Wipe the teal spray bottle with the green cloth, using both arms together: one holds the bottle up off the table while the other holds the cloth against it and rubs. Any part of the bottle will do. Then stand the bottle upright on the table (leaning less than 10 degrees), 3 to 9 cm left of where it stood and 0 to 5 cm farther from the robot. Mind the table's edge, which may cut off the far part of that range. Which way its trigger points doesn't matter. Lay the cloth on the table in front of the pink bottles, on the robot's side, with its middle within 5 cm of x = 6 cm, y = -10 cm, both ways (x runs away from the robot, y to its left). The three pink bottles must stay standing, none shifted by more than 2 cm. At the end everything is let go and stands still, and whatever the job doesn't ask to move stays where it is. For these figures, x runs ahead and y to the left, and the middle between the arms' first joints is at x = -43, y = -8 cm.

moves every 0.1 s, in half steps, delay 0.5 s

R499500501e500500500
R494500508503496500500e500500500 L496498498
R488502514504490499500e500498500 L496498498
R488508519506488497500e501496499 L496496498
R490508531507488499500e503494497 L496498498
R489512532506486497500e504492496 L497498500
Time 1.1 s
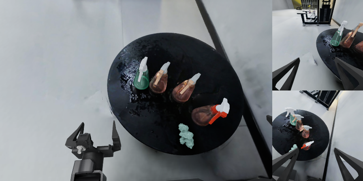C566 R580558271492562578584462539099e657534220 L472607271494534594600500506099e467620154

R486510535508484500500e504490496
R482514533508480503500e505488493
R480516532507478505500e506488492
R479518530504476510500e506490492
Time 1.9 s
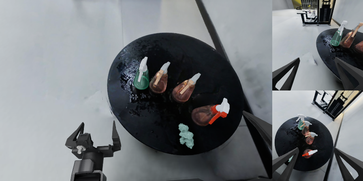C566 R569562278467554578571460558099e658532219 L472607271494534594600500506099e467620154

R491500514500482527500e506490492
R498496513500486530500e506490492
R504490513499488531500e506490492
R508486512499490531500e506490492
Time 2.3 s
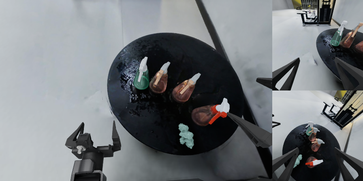C566 R562565279446546570563467571099e659531218 L472607271494534594600500506099e467620154

R512482516500494530500e505492493
R514482515500496527500e503492494
R516480515500498524500e503494494
R519482515499500520500e503494494
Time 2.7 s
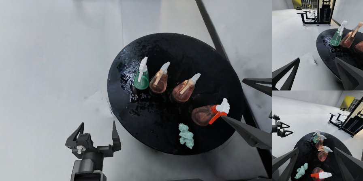C566 R557565278426532559556482581099e660529217 L472607271494534594600500506099e467620154

R518486513501502516500e503496494
R514490515501502507500e503496497
R510494510e501498499
R508494512
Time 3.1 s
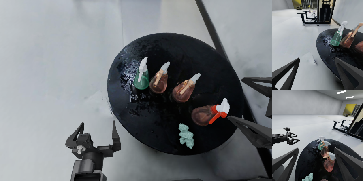C566 R557561277415512552552496586099e660528216 L472607271494534594600500506099e467620154

R508494512
R508494512
R507494510
R507494507
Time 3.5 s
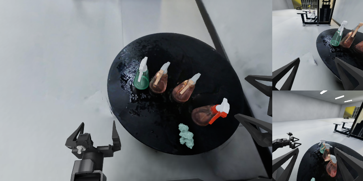C566 R558559278414507551551500586099e661528215 L472607271494534594600500506099e467620154

R504496504
R503498503
hold
hold
hold
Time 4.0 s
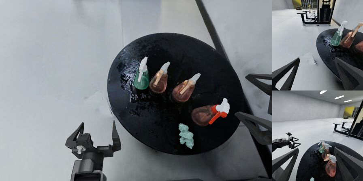C566 R559559278415507552552500586099e661528215 L472607271494534594600500506099e467620154

L508506514501510499484
L516514532504518499484
L515528552506524500493
L522532565506530500500
L524540567503532500500
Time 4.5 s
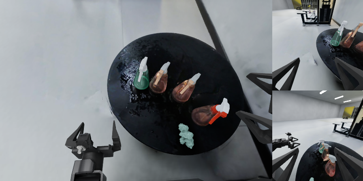C566 R559559279415507552552500585099e661528215 L472607271494534594600500506099e466620154

L523540566504532499500
L520544566503530500500
L522546565503532500500
L523544566503532500500
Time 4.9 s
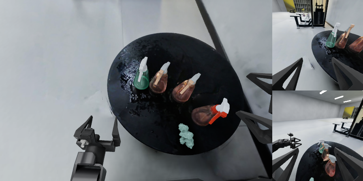C566 R559559279415507552552500585099e661528215 L477609279512527596599498489082e462619159

L517546566500530500500
L515542563501528499500
L509540554500522500500
L504538543497516503500
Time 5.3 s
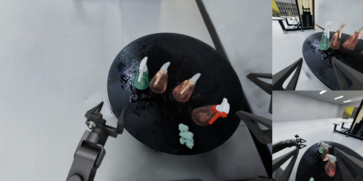C566 R559559279415507552552500585099e661528215 L485614291536519591593497464083e453615172

L499530523496508504500
L498524521498508504500
L502518520503510503500
L499516525498508504500
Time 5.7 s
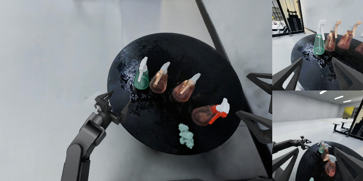C566 R559559279415507552552500585099e661528215 L490619302555513583584497445083e448609186

L498512521500508503500
L498514515500508503500
L495518515497506503500
L495514515498506504500
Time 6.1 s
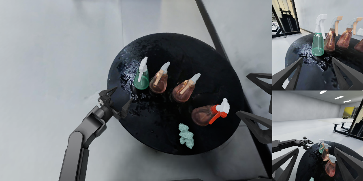C566 R559559279415507552552500585099e661528215 L492623306561512578579498439083e447605194

L497512517498506504500
L495508513
L494506508
L497506500
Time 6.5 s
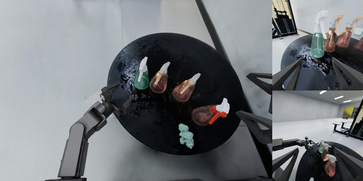C566 R559559279415507552552500585099e661528215 L494624309566511575575498434083e447602201

L497504500
hold
hold
L496500501
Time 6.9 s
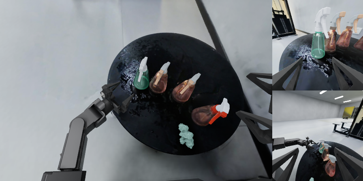C566 R559559279415507552552500585099e661528215 L493625311567511573574498433083e447599204

L496500501
hold
hold
hold
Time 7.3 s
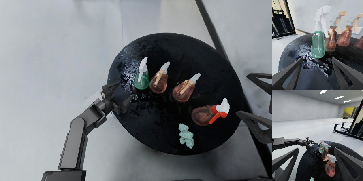C566 R559559279415507552552500585099e661528215 L494625311567512573574499432083e447599204

L522512518
L545522534
L546516529
L565510529
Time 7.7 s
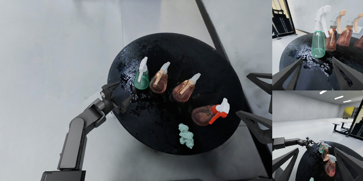C566 R559559279415507552552500585099e661528215 L493625311567512573574499432083e447599205

L557512535
L547510536
L547504530
L540512523
L539516518
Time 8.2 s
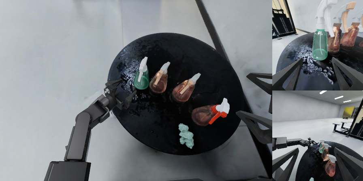C566 R559559279415507552552500585099e661528215 L498628317567513573574501433083e451595212

L538510514
L533506513
L531506510
L529506508
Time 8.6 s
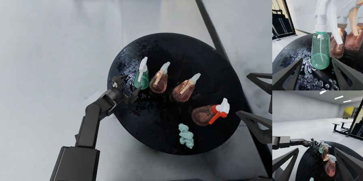C566 R559559279415507552552500585099e661528215 L503629324566512574574501433083e457590220

L529506508
L528504507
L528504504499500499495
L530504503499502499495
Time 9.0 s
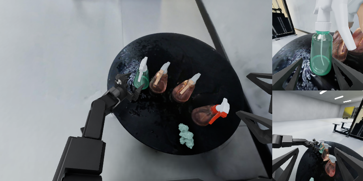C566 R559559279415507552552500585099e661528215 L506629327566513574574500433083e461585226

L528506498500502497465e522490512
L526504498499502499469
L521498497500500494483
L517498498500500494484
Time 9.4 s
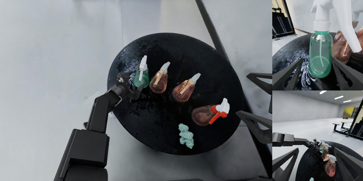C566 R559559279415507552552500585099e661528215 L507630329566513574575501433081e464581231

L517496498500500494484
L516500496
L517498495500500494490
L513500496e507500502
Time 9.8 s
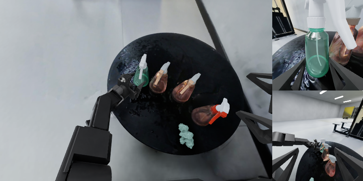C566 R559559279415507552552500585099e661528215 L509631329566515573574502433064e466580232

L508498500e505494506
L509512495500506508490
L500496506
L498498504e500500500
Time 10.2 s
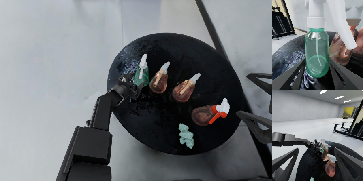C566 R559559279415507552552500585099e661528215 L509631329566514573574501433064e466580232

L497496503e497502497
L497494503
L500508494500504506490
L497504497
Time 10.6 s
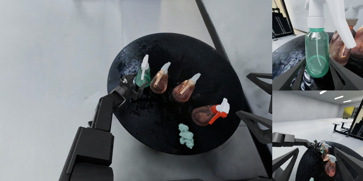C566 R559559279415507552552500585099e661528215 L511631328567512573574500432063e467581232

L496502498
L496500501
hold
hold
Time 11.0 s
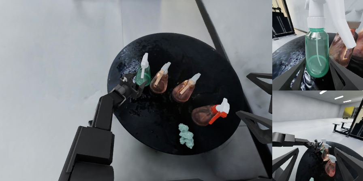C566 R559559279415507552552500585099e661528215 L511630329567513573574499433063e467580232

hold
hold
L493494495
L489490491
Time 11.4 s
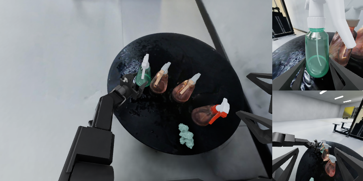C566 R559559279415507552552500585099e661528215 L512630329567513573574500432063e466581231

L480488481504500496490
L472494482
L475488488
L481486491
L483488491
L486492494
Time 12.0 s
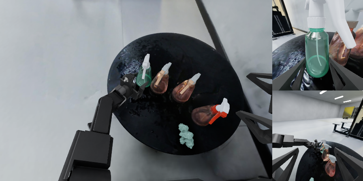C566 R559559279415507552552500585099e661528215 L512630327568514572573499432063e465584228

L485498495
L485502492
L483506491
L485504495
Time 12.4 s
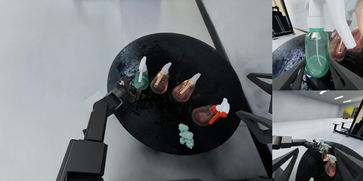C566 R559559279415507552552500585099e661528215 L508630324568514572573500432063e461589223

L489500500
L492498500501498499530
L492498500500498500530
L492500500500498500523
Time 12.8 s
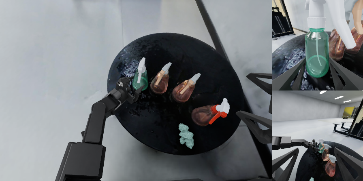C566 R559559279415507552552500585099e661528215 L507630323568514572573500431063e459591222

L490500498
L492506497
L494504497
hold
